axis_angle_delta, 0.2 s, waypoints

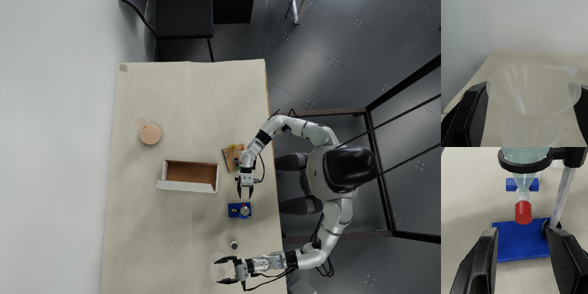R 308 45 93, 13 93 -35, 99 -14 -1, 35. L 448 314 155, 100 5 -1, 5 -100 1, 59. Camera 417 89 1143, -2 -25 -97, -100 10 0

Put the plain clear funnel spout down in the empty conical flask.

right position: 0.0 0.0 0.0; rotation: -0.04 -0.43 -0.90 0.1; gripper: 3.6
left position: -0.1 -0.1 -0.4; rotation: -0.06 0.74 -0.67 0.5; gripper: 4.7
